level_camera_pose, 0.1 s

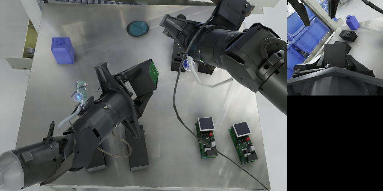R 88 490 340, -26 74 62, -82 -50 26, 56. L 3 555 279, 53 38 76, 45 64 -63, 40. Camera 712, 2 91 41, 100 -2 0
R522622335474574562418450526056 L501639320553538576545564437040

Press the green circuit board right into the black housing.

R539617343491569572408467521056 L506643330559553561527558424000
